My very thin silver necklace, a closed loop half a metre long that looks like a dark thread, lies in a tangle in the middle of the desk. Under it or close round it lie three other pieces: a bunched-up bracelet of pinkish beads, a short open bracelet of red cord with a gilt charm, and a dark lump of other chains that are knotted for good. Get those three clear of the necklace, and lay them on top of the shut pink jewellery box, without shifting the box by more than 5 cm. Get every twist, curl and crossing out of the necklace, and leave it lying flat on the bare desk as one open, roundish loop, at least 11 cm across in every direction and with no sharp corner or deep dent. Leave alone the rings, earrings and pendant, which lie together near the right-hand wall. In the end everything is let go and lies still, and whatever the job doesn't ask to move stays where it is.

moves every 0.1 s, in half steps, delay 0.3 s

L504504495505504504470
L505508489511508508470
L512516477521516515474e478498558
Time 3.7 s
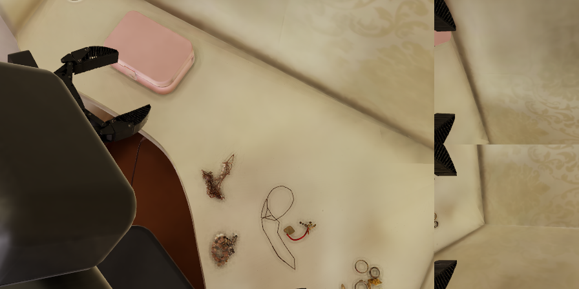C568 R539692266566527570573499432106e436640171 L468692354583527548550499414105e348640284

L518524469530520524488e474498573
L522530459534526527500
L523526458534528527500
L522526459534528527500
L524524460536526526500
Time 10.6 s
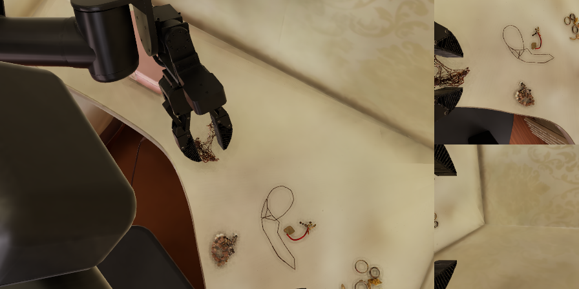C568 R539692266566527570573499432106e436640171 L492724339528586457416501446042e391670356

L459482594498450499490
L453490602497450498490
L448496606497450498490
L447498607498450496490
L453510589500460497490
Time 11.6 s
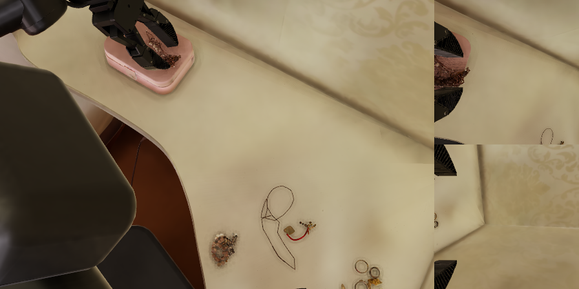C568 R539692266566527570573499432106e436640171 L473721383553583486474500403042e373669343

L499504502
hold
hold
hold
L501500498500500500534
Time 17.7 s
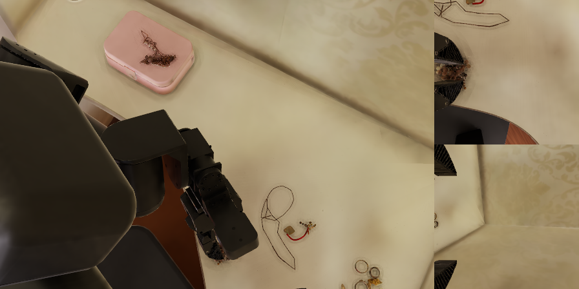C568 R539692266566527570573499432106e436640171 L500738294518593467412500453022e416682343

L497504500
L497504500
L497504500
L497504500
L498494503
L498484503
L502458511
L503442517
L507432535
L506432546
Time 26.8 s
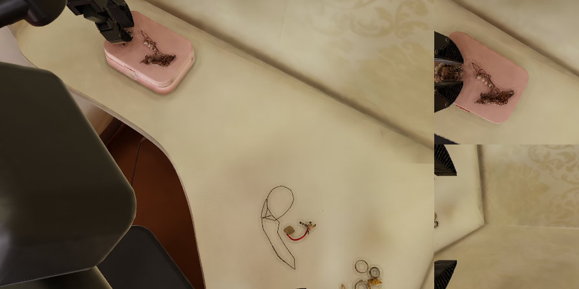C568 R539692266566527570573499432106e436640171 L453722393530595499494501400035e372666347

L531462468507526490500
L548478448509540484500
L557496438511550481500
L558504431511552481500
L557504432510552483500
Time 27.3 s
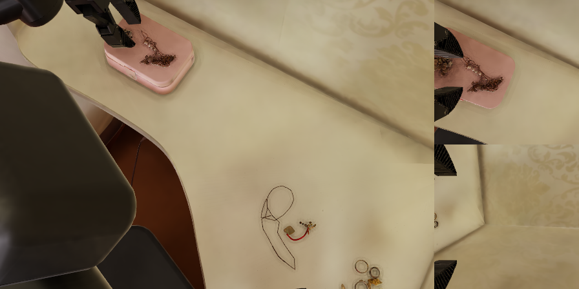C568 R539692266566527570573499432106e436640171 L460714387537593497475507403041e371665346

L557504432510552483500e489490502
L558506434513552482500
L557508432513552485500
L558508431512552487500
L561512430516552495500
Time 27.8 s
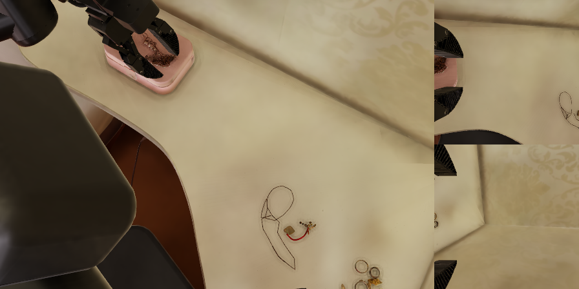C568 R539692266566527570573499432106e436640171 L476714370549586487436525427041e369666344

L561516430520552500500
L564518425523554506500
L566520427526552509500
L570516425526552509500
L569518422526552509500
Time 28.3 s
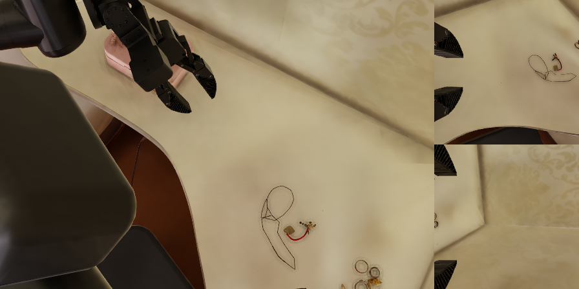C568 R539692266566527570573499432106e436640171 L491718352542588478411535469041e380666353

L570518425526552509500
L568518423527552510500
L570516427527552510500
L568518426526552509500
L569518429526550509500e631484494
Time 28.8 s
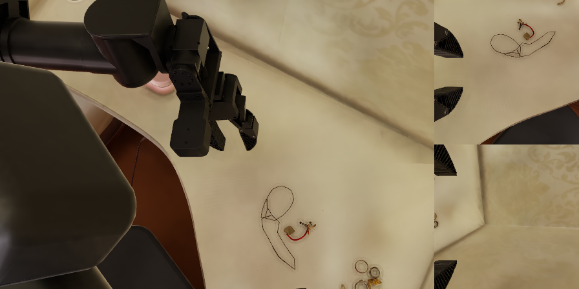C568 R539692266566527570573499432106e436640171 L508723333525596485406528521041e408672357

L566520429527550510500e634472489
L563518434530550510500
L561518436527548510500
L546512454520534507500
L530508472514522505500e565460493
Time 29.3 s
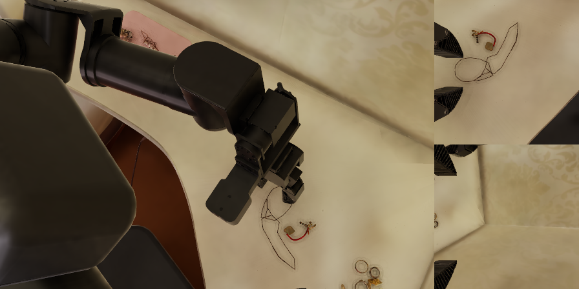C568 R539692266566527570573499432106e436640171 L524728315513599500425510565041e438670354

L511506491508510503500e535470506
L508500503
hold
hold
hold
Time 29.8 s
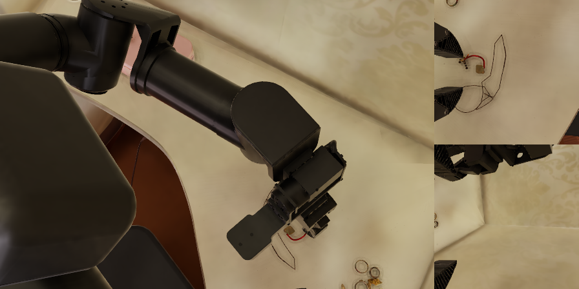C568 R539692266566527570573499432106e436640171 L531730308509599508437500578041e455664349

hold
L497514493499504502483
L495526486497508500483
L493528485499508502487
L493516493499504502495e509488509
L495514494e509484511
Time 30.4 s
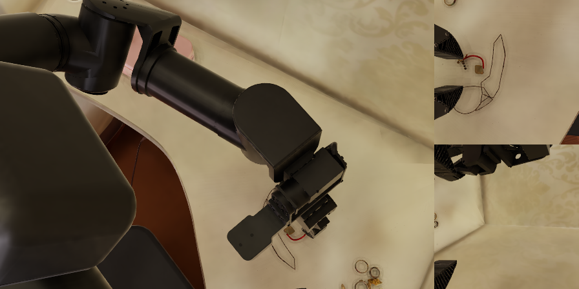C568 R539692266566527570573499432106e436640171 L531732306510599507439500580029e455663349

L499514502
L497516498
L498514496500502500500
L496516495
L496516495
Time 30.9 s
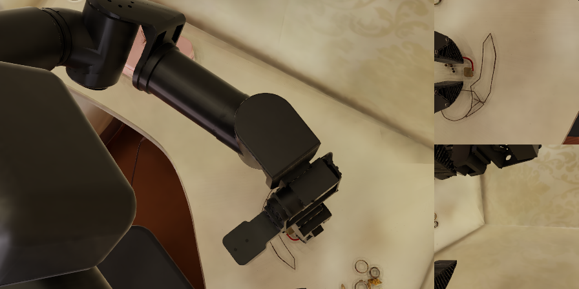C568 R539692266566527570573499432106e436640171 L530736305509599506441500581025e456662350

L496512495e508490503
L497506498e509488504
L498504503
L496504502
L496502502
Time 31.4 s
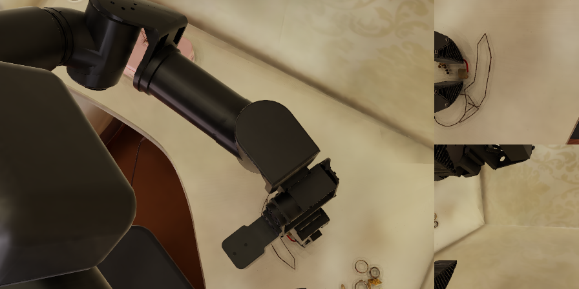C568 R539692266566527570573499432106e436640171 L530739303510599506442501581025e457662350

L496502502
L496504502
L499502502
L499502502
L499502502500500503485
L499502502500502503485
L498502503502502501489
L500500497500500500495
hold
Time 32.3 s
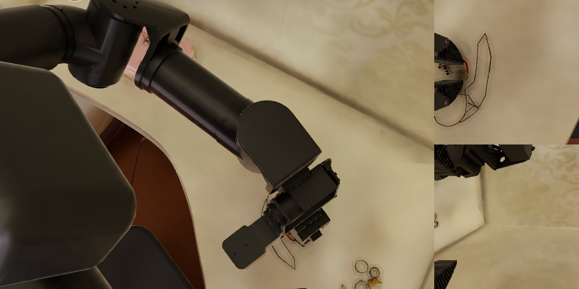C568 R539692266566527570573499432106e436640171 L530739304508599506442500581014e457661350

hold
L501500498500500500506
hold
hold
hold
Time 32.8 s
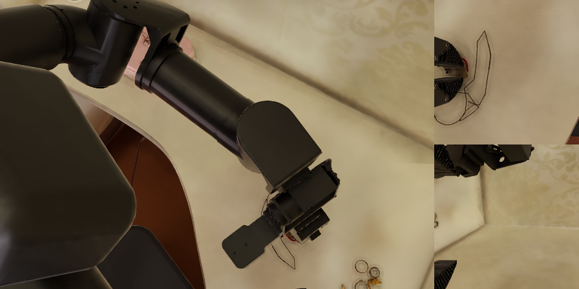C568 R539692266566527570573499432106e436640171 L530739304509599506442500581014e457661350

L500490500
L500482500
L502462501498498499500
L504446505498494499500
L506436509496480502500
L505434511494468505500e503480520
L505436511492458504500e505478521
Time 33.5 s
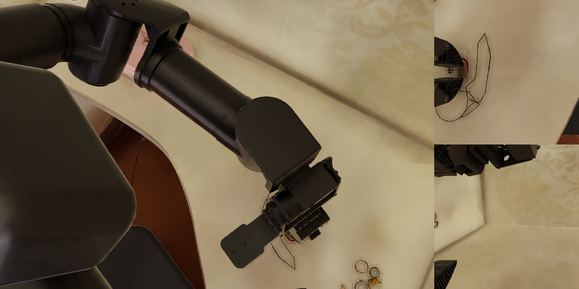C568 R539692266566527570573499432106e436640171 L529733304507600506441500580014e457660351

L504438518494456505500
L502454511494466505500
L505466506494478501500
L500484500497490500500e507478515
L502494501e508476516
